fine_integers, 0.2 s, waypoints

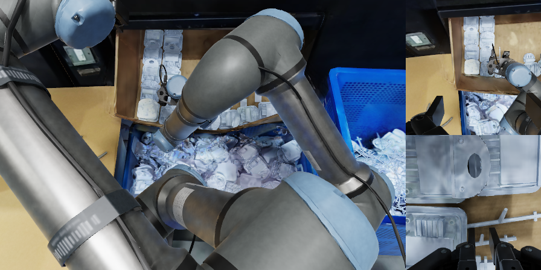R 620 149 -64, 48 -1 -87, 87 -11 48, 17. L 374 281 485, 52 3 -86, 1 -100 -3, 88. Camera -146 22 856, 55 5 -83, 5 -100 -3
62030,14863,-6448,20482,18373,5240,1746,37375,28081,48484,-29957,8,-8331,8759

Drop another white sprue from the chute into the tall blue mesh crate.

62229,14778,-6645,20524,18382,5295,0,37374,28082,48490,-29956,8,-8332,8760
